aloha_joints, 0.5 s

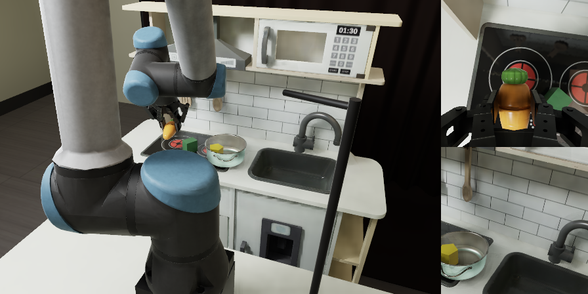R joints -164 -81 135 -164 -92 7, 419 251 81, 33 6 -94, 15 -99 -1, 35. Camera -379 -203 520, 82 30 -49, 35 -94 1
[-2.859, -1.412, 2.363, -2.862, -1.609, 0.123, 0.41]

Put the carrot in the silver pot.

[-2.938, -1.492, 2.400, -2.819, -1.613, 0.138, 0.00]
